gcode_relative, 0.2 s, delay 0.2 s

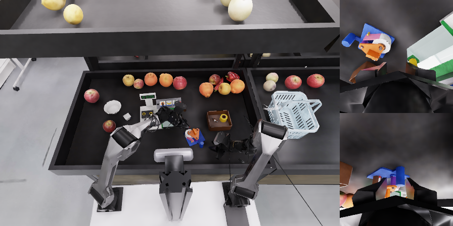R 267 -235 67, 38 60 -70, -85 53 0, 35. L 382 -63 137, 28 -33 -90, 66 75 -7, 39. Camera -160 -4 1084, 54 0 -84, -3 -100 -2

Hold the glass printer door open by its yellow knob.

T1 G91 G1 X2.5 Y3.9 Z-3.2 A0.1 B0.1 C0.0 S35.6
T2 G91 G1 X0.0 Y0.0 Z0.0 A0.1 B-0.1 C0.1 S38.9
